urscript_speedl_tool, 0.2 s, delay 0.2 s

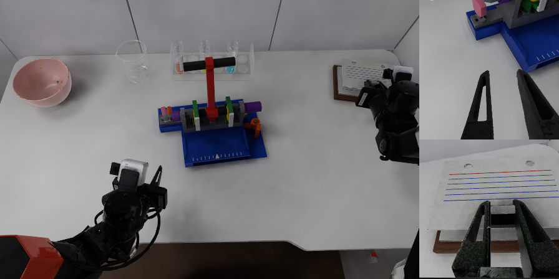R 440 630 493, 16 33 93, 99 0 -17, 19. L -123 590 230, 21 35 91, 97 0 -23, 24. Camera 696, 0 89 46, 100 0 0

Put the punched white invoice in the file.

speedl(in_tool([-0.026, 0.001, 0.010, 0.00, 0.00, 0.00]), a=5) # right
rq_move(234) # right
speedl(in_tool([0.000, 0.000, 0.000, 0.00, 0.00, 0.00]), a=5) # left
rq_move(191) # left
